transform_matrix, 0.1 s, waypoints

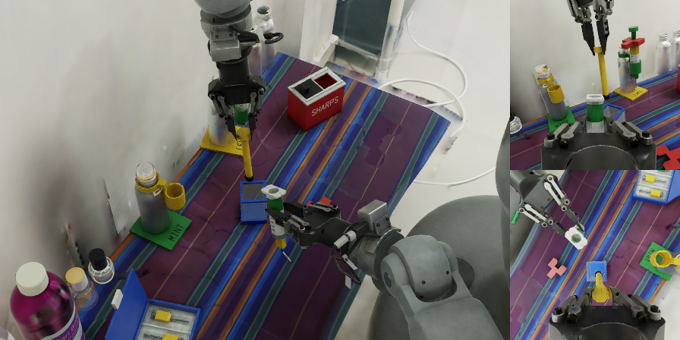R 507 9 211, -14 6 -99, 86 50 -9, 24. L 413 70 133, 88 -26 -40, -35 -92 -18, 25. Camera 141 676 1068, 29 -55 -78, -89 -46 0
right matrix: -0.490 0.860 -0.145 0.507 0.862 0.502 0.064 0.009 0.128 -0.093 -0.987 0.211; gripper: 0.024
left matrix: 0.319 -0.351 0.880 0.413 -0.297 -0.919 -0.259 0.070 0.900 -0.179 -0.397 0.133; gripper: 0.025

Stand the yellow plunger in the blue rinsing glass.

right matrix: -0.500 0.856 -0.133 0.509 0.861 0.508 0.034 0.008 0.096 -0.097 -0.991 0.198; gripper: 0.000
left matrix: 0.317 -0.345 0.883 0.413 -0.291 -0.922 -0.256 0.070 0.903 -0.176 -0.393 0.133; gripper: 0.000
